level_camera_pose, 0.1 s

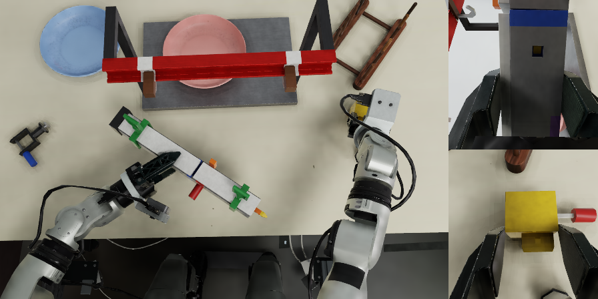R 299 784 299, 18 71 68, 97 0 -26, 43. L -89 701 188, 83 -3 56, 1 100 3, 41. Camera 830, 0 96 28, 100 0 0
R575696325518571568597500474043 L478675297583497556501600503041

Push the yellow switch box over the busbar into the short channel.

R575694325519571568596500474000 L478675297583497556501600503000
